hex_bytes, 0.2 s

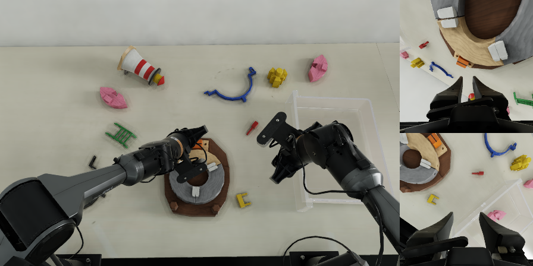R 209 678 252, -2 97 24, 66 -17 74, 55. L -39 754 329, 20 81 55, -85 42 -31, 20. Camera 834, 0 91 42, 100 0 0

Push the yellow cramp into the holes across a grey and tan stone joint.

8637278778567B36487077E68307C18A183C65EDD5
